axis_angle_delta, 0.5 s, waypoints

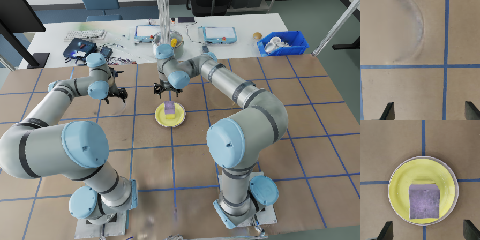R 520 11 209, 0 0 -100, 1 -100 0, 87. L 522 307 180, 0 0 -100, 1 -100 0, 88. Camera -110 -14 1038, 50 -3 -87, -6 -100 0

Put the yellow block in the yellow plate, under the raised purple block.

right position: 0.0 0.1 0.4; rotation: 0.49 -0.86 0.16 0.3; gripper: 8.8
left position: 0.0 0.0 0.0; rotation: 0.29 0.96 -0.06 0.1
